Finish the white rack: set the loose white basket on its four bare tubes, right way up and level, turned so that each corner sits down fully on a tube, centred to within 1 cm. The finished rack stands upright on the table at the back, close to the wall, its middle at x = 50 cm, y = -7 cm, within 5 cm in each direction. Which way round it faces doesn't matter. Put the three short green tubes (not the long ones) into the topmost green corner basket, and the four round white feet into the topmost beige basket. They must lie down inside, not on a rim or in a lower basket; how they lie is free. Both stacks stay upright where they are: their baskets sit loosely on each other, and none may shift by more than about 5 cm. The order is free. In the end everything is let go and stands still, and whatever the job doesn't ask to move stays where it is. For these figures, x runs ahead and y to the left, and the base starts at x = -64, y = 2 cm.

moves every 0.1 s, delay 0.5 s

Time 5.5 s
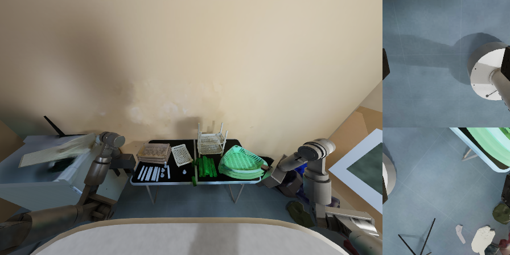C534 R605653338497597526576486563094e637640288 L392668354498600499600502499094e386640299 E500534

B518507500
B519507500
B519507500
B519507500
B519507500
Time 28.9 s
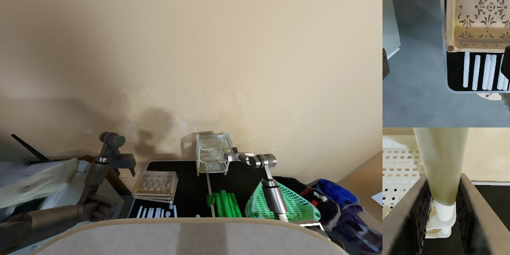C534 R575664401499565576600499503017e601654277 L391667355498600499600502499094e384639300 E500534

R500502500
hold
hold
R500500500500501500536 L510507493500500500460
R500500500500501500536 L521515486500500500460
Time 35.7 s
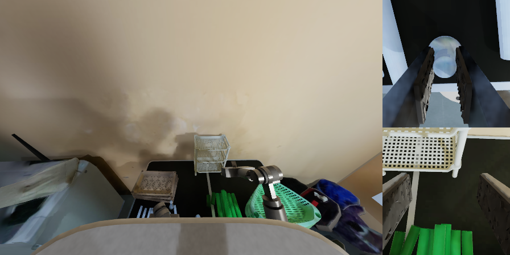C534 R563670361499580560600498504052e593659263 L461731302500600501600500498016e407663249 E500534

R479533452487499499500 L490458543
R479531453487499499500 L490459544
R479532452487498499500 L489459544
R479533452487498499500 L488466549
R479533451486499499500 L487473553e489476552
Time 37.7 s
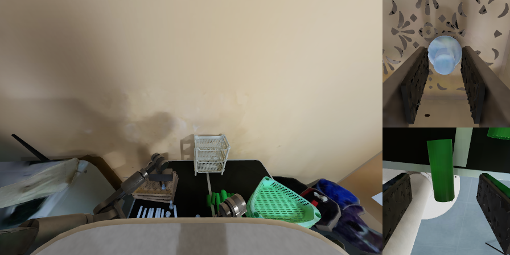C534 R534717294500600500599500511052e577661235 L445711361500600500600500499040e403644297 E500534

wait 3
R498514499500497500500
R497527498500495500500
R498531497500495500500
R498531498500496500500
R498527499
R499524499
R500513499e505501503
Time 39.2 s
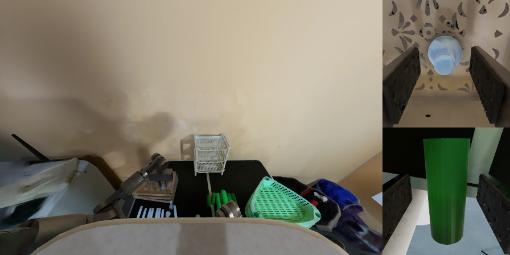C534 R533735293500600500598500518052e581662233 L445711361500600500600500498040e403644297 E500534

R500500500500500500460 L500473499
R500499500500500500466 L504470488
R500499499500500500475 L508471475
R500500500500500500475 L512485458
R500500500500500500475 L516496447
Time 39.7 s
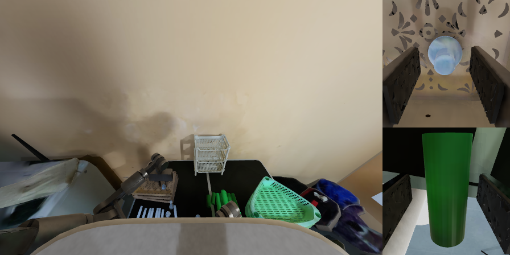C534 R533735293500600500598500518034e582662233 L445709360500600500600500498040e403644296 E500534

R501485500 L516509445e500520467
R502471501 L515517451e497518468
R519465505 L512530460
R535462510501501500490 L509542468
R545465513501503500490 L506536476
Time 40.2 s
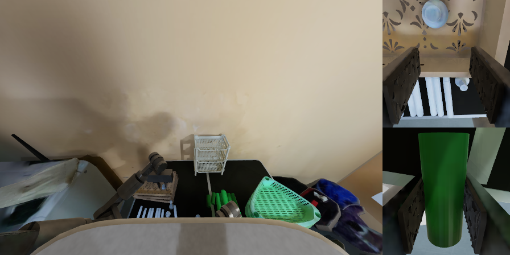C534 R533735293500600500598500518026e582662234 L450698345500600501600500498040e404648290 E500534

R551466514501503500490 L504527482
R554467515501503500490 L502513491
R553468515501503500490 L500503497
R552468515502502500490
R552467515502502500490e535496523
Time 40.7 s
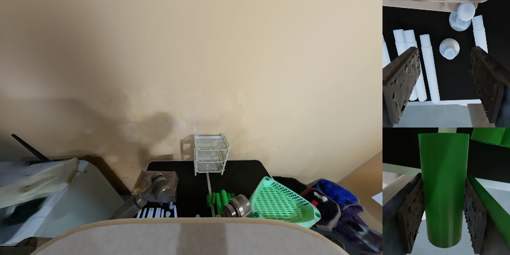C534 R545717297500600501599500516026e588662237 L456714324500600500600500498040e404656275 E500534

R555469515501503499490e538494524
R557471516501503499490
R558479517502503500490
R561487518502503500490 Le504501496
R563493517501503500490 Le504501496
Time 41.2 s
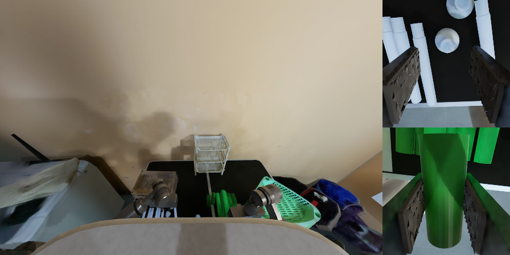C534 R573699304499600503599500511026e604662245 L457717323500600500600500498040e403658271 E500534

R563496517501503500490
R561497516501503500490
R563498517501503500490
R563499517502503500490e540483496
R563499516502503500490e538482497
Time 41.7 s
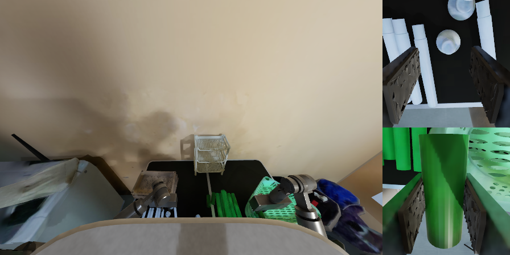C534 R604689313500600506600500507026e624657251 L457717323500600501600500498040e403658270 E500534

R558500514
R551501514
R538516511
R526531507
R515534503
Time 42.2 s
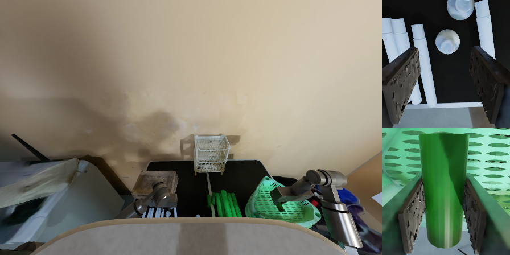C534 R637689322500600508600500502026e642650250 L457717323500600501600500498040e404658270 E500534

R510532501
R504527501
R502524500
R501514499500501500521
R500503499500501500521
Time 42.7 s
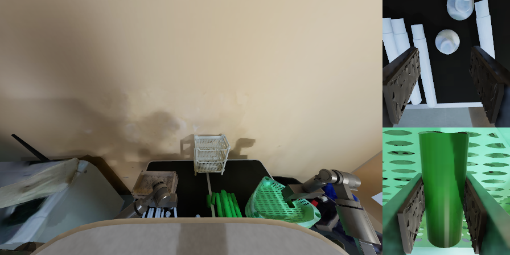C534 R656699327500600509600500501026e650646248 L457717323500600501600500498040e404658270 E500534

R500500500500500500514
hold
hold
hold
hold
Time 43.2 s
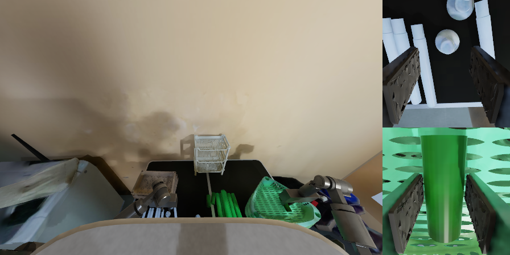C534 R657708327500600509600500501046e648647246 L457717323500600501600500498040e404658270 E500534

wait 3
L500511499500500500492
L500522498500500500492
L500525498
L500524499
L499522499
L499519499
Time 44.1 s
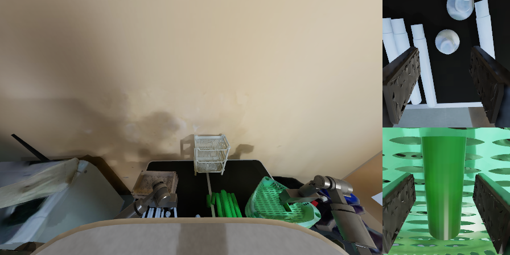C534 R657708327500600509600500501046e648648246 L457718323500600501600500498036e403658269 E500534

L500511499
L500502499
hold
hold
R498486498 L500500500500499500467
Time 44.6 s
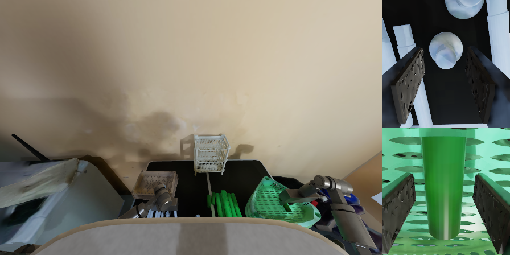C534 R657708327500600509600500501046e648648246 L457731322500600500600500498034e403659267 E500534

R496472496 L500500501500499500467
R487465496500497499540 L500500500500500500485
R479462498500494499540 L500500500500500500485
R461473503499485500529 L500500500500500500485
R447485507499477499508
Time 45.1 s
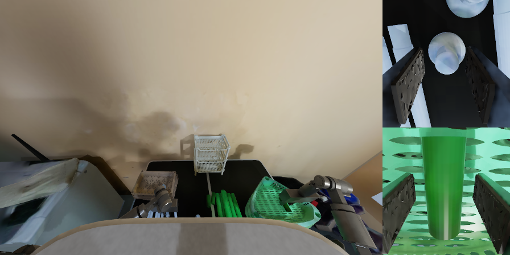C534 R656707327500600508600500501046e648647247 L457732322500600500600500498016e402659267 E500534

R441491509499475499500 L500485501
R438492510499474499500 L500470502
R436494510499474499500 L498454508
R436495510499474499500 L496443514
R437497510499474499500 L494440521
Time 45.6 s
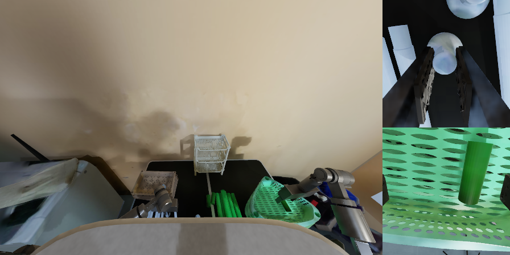C534 R641692327500600507598499521094e647647253 L457732322500600500600500498016e403659268 E500534

R437499510499474499500 L491440524
R439509509499478500500 L485453536
R441518509500481500500 L479464548
R441522508500482499500 L475476555
R442522508499483499500 L472487557
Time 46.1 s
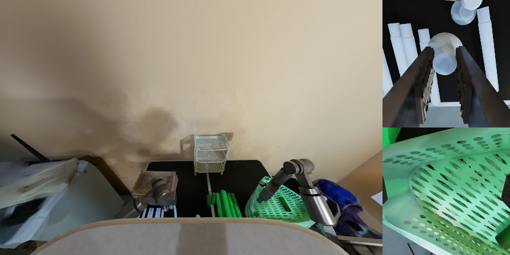C534 R607689332499600504576498565094e635650267 L454708327499600500600501498016e404655276 E500534

R442522509499484500500 L471493547
R442523508499483500500 L471498534
R442523508499483499500 L479516518
R442522508500483499500 L487534504
R443521508500483500500 L492538499
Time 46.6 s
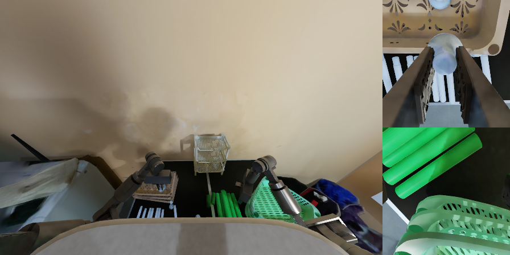C534 R576699336499600502547498588094e618651278 L443691351500600500600500498016e402646293 E500534

R444521508499484500500 L495535499
R456516506500488499500 L497530499
R468511505500491500500 L498526500
R484505503500496500500 L500514500500500500525
R495500500 L500503499500500500525
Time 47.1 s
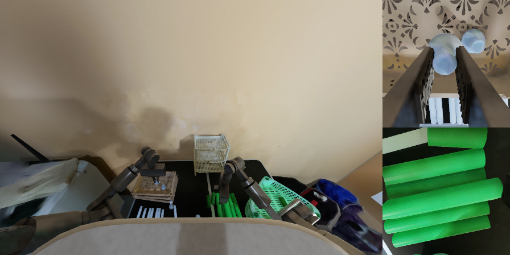C534 R548710341500600501520499598094e600650286 L434699361500600501600500498016e395643298 E500534

L500500500500500500514
hold
hold
hold
hold
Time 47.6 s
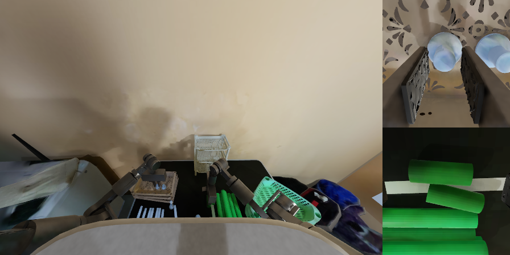C534 R532717343500600500504500600094e587648290 L433711361500600500600500499040e394645295 E500534

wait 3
R502513499500502500500
R504526497500504500500
R504530496500504500500
R503531497
R502528498
R501524499
R500512500
R500503500
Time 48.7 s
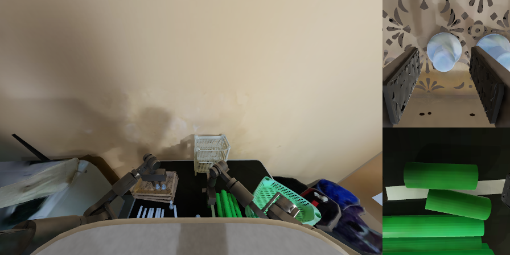C534 R532725343500600501508499600094e587649288 L433711361500600500600500499040e394645295 E500534

hold
hold
R500500503 L501486499
R500500505 L502473498
R500499503500501500460 L516471491501504499500
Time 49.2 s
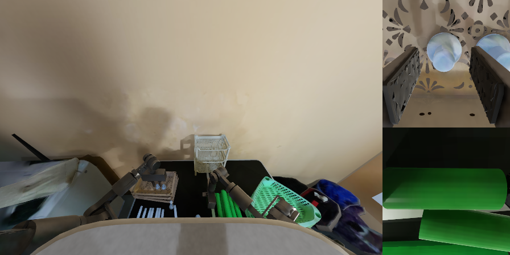C534 R533735342500600500509500600094e587650286 L433711361500600500600500499040e394645295 E500534

R500499501500501500460 L529473484503508499500
R500500500500500500460 L542482476504510499500
R500500500500500500460 L550491470504512499500
R500500500500500500460 L553496468504513498500
L553498468505513498500
R497486500 L551504468504512499500
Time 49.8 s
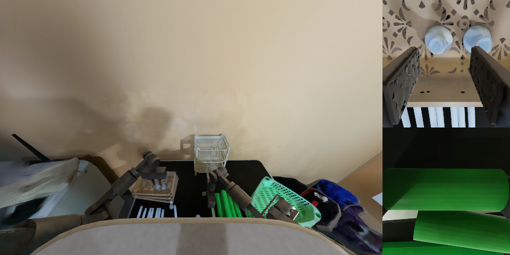C534 R533735343501600500509500600078e586650286 L439700357501600503600499492040e397645294 E500534

R494473500 L551508469504511499500
R503468500 L551516470504510498500
R514468499 L549523471503509498500
R534469497501499500490 L548525470503508499500e530508470
R547470495 L548524470503508499500e534507467
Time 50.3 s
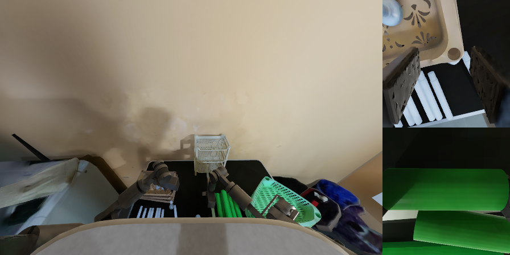C534 R533733343501600500509500600078e587650287 L466698341504599510595499470040e408650287 E500534

R556472493501499499490 L548523470502508499500
R556473494 L544522473502508499500
R556472494501499500490 L535517479502506499500e525501475
R556471494502498500490 L524512485501504500500e523501474
R556471493 L513506491
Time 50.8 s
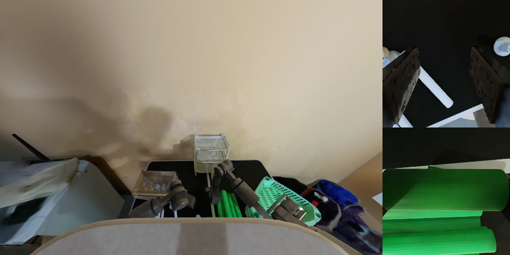C534 R544715342500600502508498600078e597650287 L492709326509598516589500454040e421653276 E500534

R556471493501499500490 L504501497
R557474494501499499490
R557477494501499499490 Le506501488
R560483493502499500490 Le507501486
R562488493502499500490
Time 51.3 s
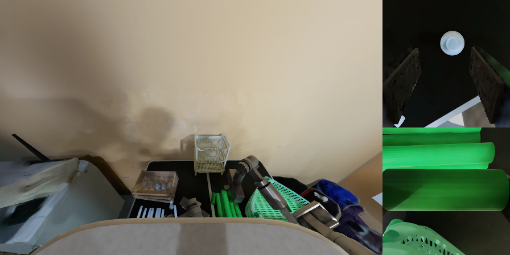C534 R572700338500600504505496600078e621649282 L509717315511598517584500445040e432654265 E500534

R563493493501499499490
R562497493501498499490
R562502492
R560506492501500500490 Le505500491
R552521493 Le505500491
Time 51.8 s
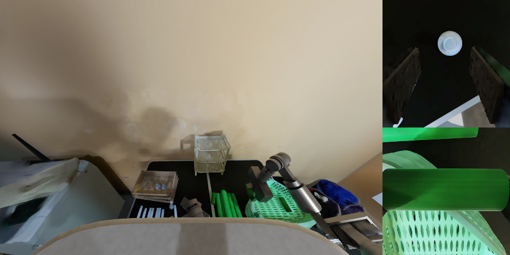C534 R603689335500600507502493600078e644643274 L508717316511598518584500446040e434654262 E500534

R544534493
R528534494
R518530496
R509526498
R504524499
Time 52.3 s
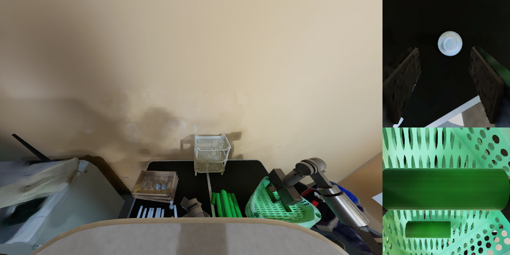C534 R634692332500600509500491600078e662636258 L508717316511598517584500445040e435654261 E500534

R501513499500500500516
R500503500500500500516
R500500500500500500510
hold
hold
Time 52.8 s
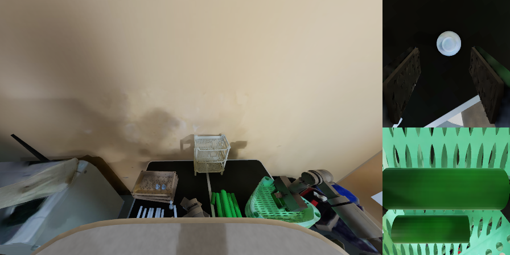C534 R643707330500600509500491600078e666635250 L508717316511598517584500446040e436654260 E500534

hold
hold
hold
hold
hold
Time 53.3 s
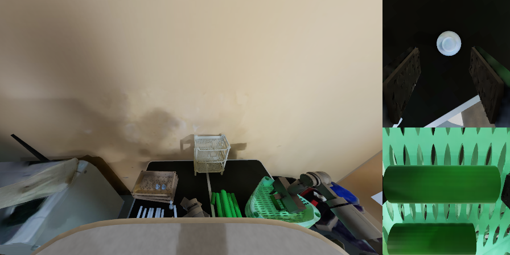C534 R643708330500600509500491600093e665636249 L508717316511598517584500446040e437652265 E500534

L503508504490500506500
L506515507480500513500
L505517508488500509500
L499522507498500503500
L500525500
L500523500
L500513500
L500502501
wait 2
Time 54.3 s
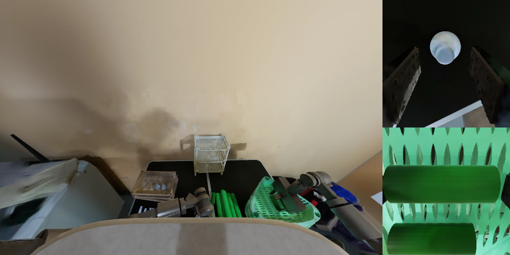C534 R643708330500600509500491600093e665636249 L511728317500600500584500446040e440643284 E500534

hold
hold
R500485500 L500500500500500500460
R499471500 L500500500500500500460
R485463504500501500500 L500500500500500500480
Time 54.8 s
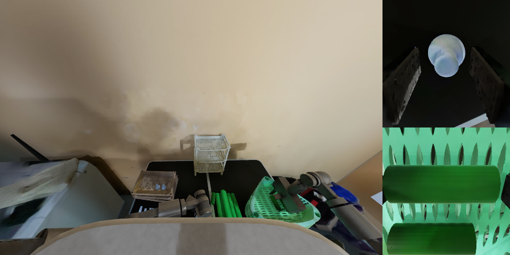C534 R643708330500600509500491600093e665635250 L510732317500600500584500446040e440642285 E500534

R471461506499503500500 L500500500500500500485
R453472509499504500500 L500500500500500500485
R443485511499504500500 L500500500500500500485
R435491511499504501500 L497486501
R437494511499505501500 L495473502
R435499511498505500500 L479466510e487510493
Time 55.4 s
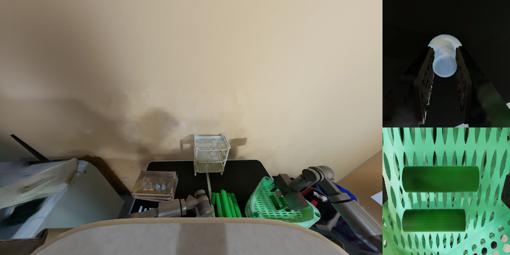C534 R637695330501600507502493600093e662636256 L511732317500600500584500446016e440642285 E500534

R435504511498505500500 L464463517e479513493
R436514511499504501500 L455464521
R439521511499503501500 L454465522
R442524509499503500500 L454466523
R440526509499503500500 L452465523e473501510
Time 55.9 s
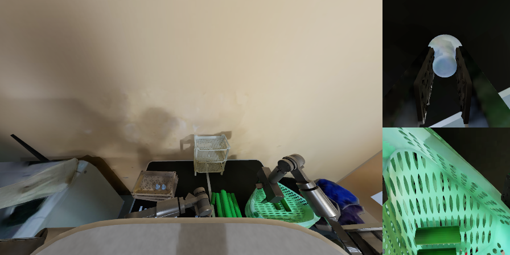C534 R605690336501600505512495599093e643643273 L507721320501600501584500445016e436643286 E500534

R440527509499503501500 L451466524e474499510
R441527509499503501500 L451468524
R443527509499503500500 L447479526
R444525509499503500500 L445490527
R457518506 L444496527
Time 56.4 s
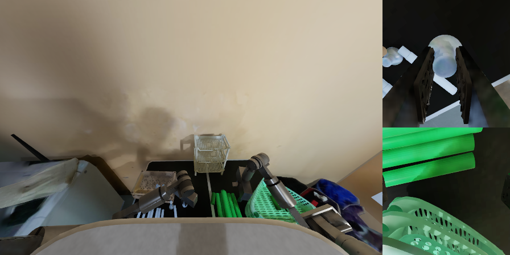C534 R573702341501600502519498598093e618649283 L483703331500600500584500446016e421646290 E500534

R468513504500501500500 L442498528
R485507502 L444501527
R495501501 L443502528
L449514525
L452525523
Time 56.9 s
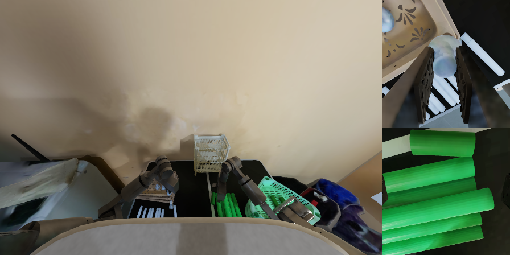C534 R545715346500600500524500597093e597649288 L455694344500600500584500446016e403644295 E500534

L468528515
L481528508
L491526503
L497523501
L499513501500500500525
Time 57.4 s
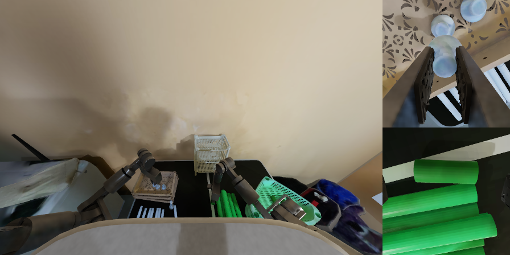C534 R541717346500600500525500597093e591649288 L429697358500600501584501446016e385641298 E500534

L499504500500500500525
L499500500500500500515
hold
hold
hold
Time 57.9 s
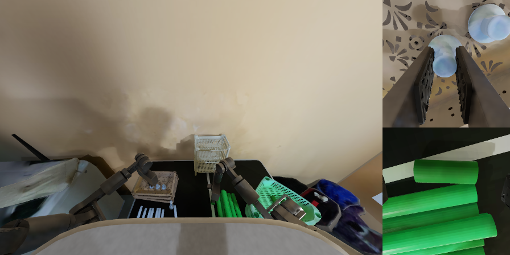C534 R541717346500600500525499597093e591649288 L421711360500600500584500446026e380642296 E500534

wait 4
R501513500500501500500
R502527500500503500500
R503531499499503500500
R502531499
R501527500
R500523500
R500512500
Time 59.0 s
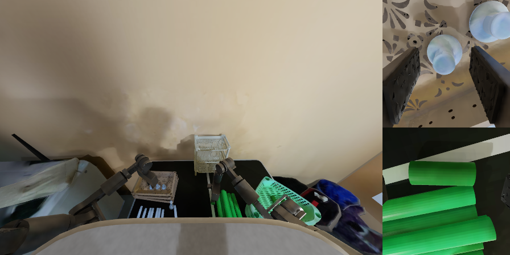C534 R542722347500600501527499596093e591649288 L421711360500600500584500446040e380642295 E500534

R500503499
hold
hold
hold
hold
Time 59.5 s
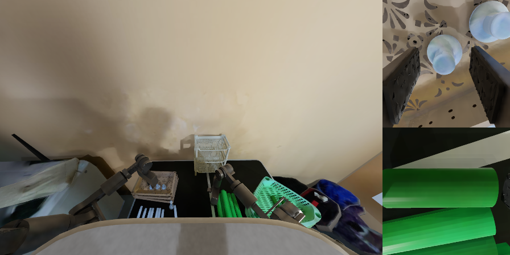C534 R543735347500600500529500596093e590650286 L421711360500600500584500446040e380642296 E500534

R500500500500501500460 L501486500
R499500500500501500460 L501471499
R500500500500500500460 L511468491506493499493
R500499500500500500460 L523471481511487498493
R500500500500500500460 L534485468517481497500
L542495461521476495500
R497484500 L543502458521474495500
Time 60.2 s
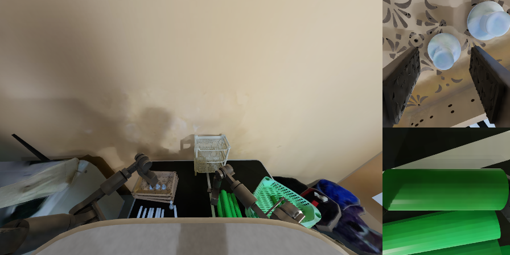C534 R543735347500600500529500596078e590650285 L421706360500600501584501446040e381644292 E500534

R494469500 L546507455520475495500
R503458499 L545515458520477496500
R514451496501498500490 L542523460519478496500e549513408
R535457493502496500490 L534537467511487498500e539505424
R551464490502494500490 L528547472504495499500
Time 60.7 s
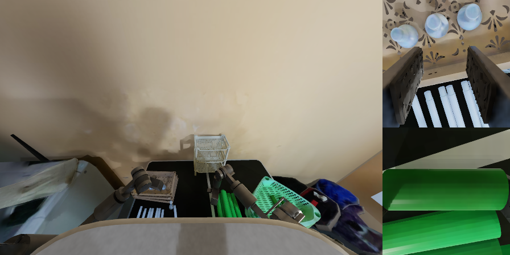C534 R542733346501600499529500596078e591650286 L439697346499594534599506485035e390656270 E500534

R559468487501494499490 L517539482502497500500
R559469488502494499490 L513528488e513497478
R558471488502494500490 L506514494e512497482
R560470487502494500490 L502504496
R560473488502494499490
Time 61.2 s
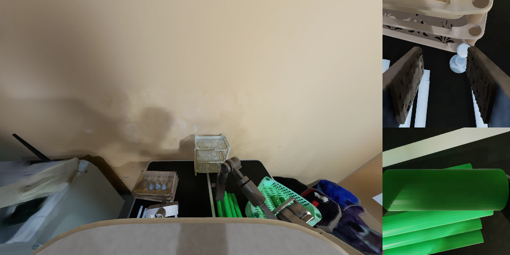C534 R554710344500600502523498597078e602650285 L459712328491582556599500516035e409663235 E500534

R562475487501494499490
R564483486501494499490
R565491486502494499490 Le506498492
R566497485502495500490 Le507498491
R567501485501496500490
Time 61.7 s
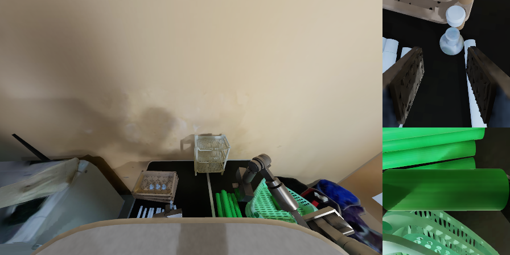C534 R585694337500600506511494599078e629648278 L462720324489582556598501517035e412663228 E500534

R554516487
R541529490
R520534494
R506534498
R499530499
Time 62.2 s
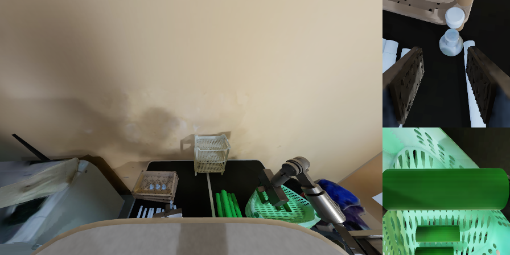C534 R618689329499600509500491600078e652642264 L462719324490582556598501517035e414662226 E500534

R500527499
R500515499500500500516
R500503499500500500515
R500500500500500500509
hold
